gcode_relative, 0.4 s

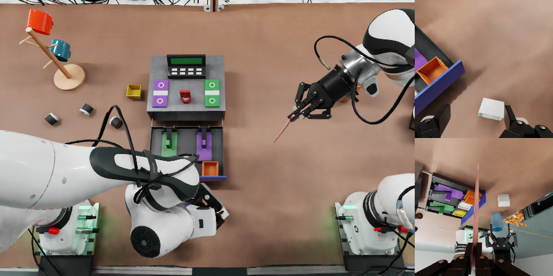R 237 -220 319, -38 68 -63, -87 -50 -1, 7. L 13 12 147, 32 -41 -85, -73 -68 5, 74. Camera -99 22 1033, 36 1 -93, 0 -100 -1

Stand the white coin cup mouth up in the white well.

T1 G91 G1 X0.0 Y0.0 Z0.0 A0.0 B0.0 C0.0 S0.0
T2 G91 G1 X-9.3 Y-0.2 Z-28.2 A-1.9 B-3.9 C-3.9 S73.8
